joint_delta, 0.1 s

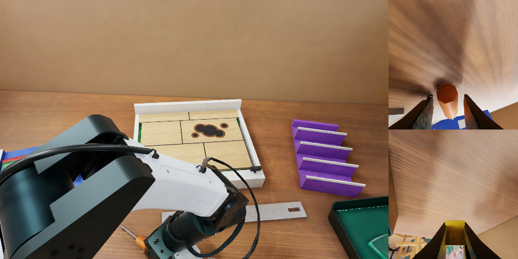R joints -47 126 103 -69 21 -77, 235 -595 78, -29 -21 -93, 50 -86 4, 20. L joints -54 118 69 -66 -22 70, 205 84 20, 5 53 -85, -81 52 27, 33. Camera -19 8 590, 72 0 -69, 3 -100 3

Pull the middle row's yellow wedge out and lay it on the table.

R498543481541529482488 L500500500500500500499
